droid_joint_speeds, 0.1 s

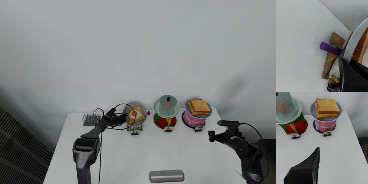R joints -25 52 -48 18 46 -25, 261 -364 262, 70 -9 -70, -12 -99 1, 96. L joints -7 120 -79 -61 26 18, 504 148 69, 51 -45 -73, 23 -75 62, 5. Camera -101 59 959, 70 -2 -71, -5 -100 -2

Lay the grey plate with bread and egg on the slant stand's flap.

[0.00, 0.00, 0.00, 0.00, 0.00, 0.00, 0.04, 0.00, 0.07, -0.02, -0.09, -0.02, 0.10, 1.00]
